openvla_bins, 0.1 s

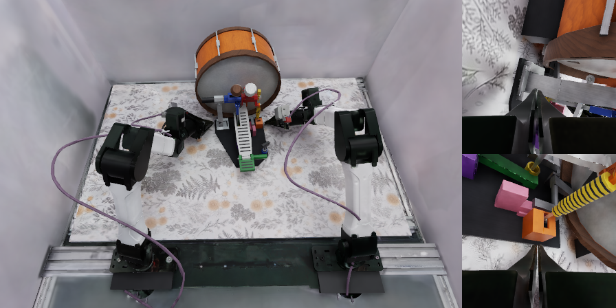R 144 -125 1032, -94 9 32, -8 -100 2, 0. L -85 -123 1010, 41 -48 78, 39 -68 -62, 0. Camera 853, -2 -51 -86

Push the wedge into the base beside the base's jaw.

128 128 128 128 128 128 0 128 128 127 128 129 129 0
